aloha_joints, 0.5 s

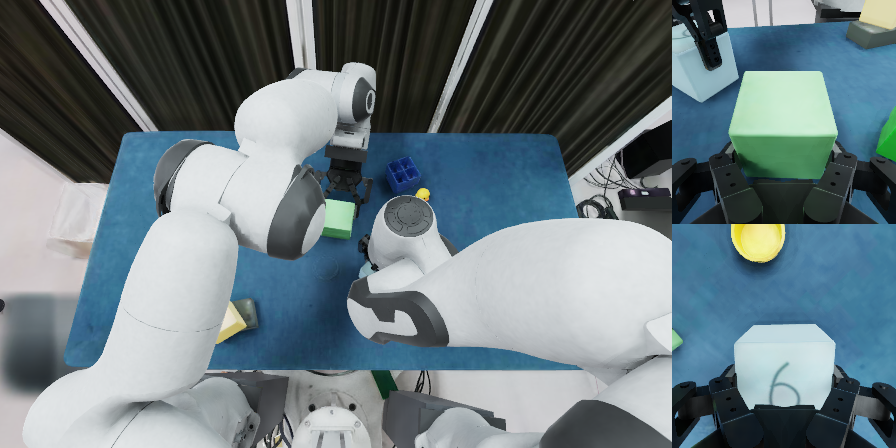R joints 21 5 8 -160 -4 165 26, 328 -63 50, 0 0 -100, -62 -78 0, 66. L joints -17 60 0 -71 -12 76 123, 467 48 29, -83 4 -56, 4 100 1, 65. Camera 113 16 870, 36 4 -93, 11 -99 0
[-0.296, 1.045, -0.001, -1.243, -0.212, 1.335, 2.151, 0.77, 0.374, 0.091, 0.132, -2.791, -0.068, 2.885, 0.455, 0.77]

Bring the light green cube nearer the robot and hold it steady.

[-0.297, 1.005, -0.001, -1.305, -0.212, 1.368, 2.162, 0.30, 0.380, 0.132, 0.128, -2.764, -0.077, 2.891, 0.488, 0.30]
